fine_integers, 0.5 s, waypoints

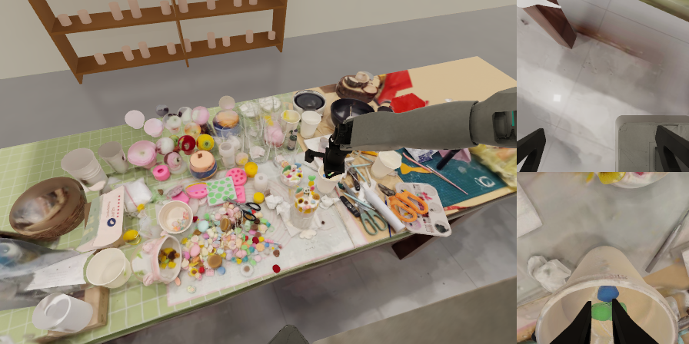R 429 -576 93, 2 2 -100, 64 -77 0, 16. L 327 330 21, 43 0 -90, 0 -100 0, 89. Base. Head -40 54. Camera 182 5 861, 44 -40 -80, -65 -76 2
42932,-57597,9304,-29479,-10683,-448,1638,32717,32975,2092,30656,-30,6851,8898,0,0,0,-6961,9355

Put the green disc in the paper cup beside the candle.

42941,-57374,9318,-29468,-10681,-462,196,32717,32974,2092,30648,-34,6831,8892,-23,-6,-1,-6959,9350
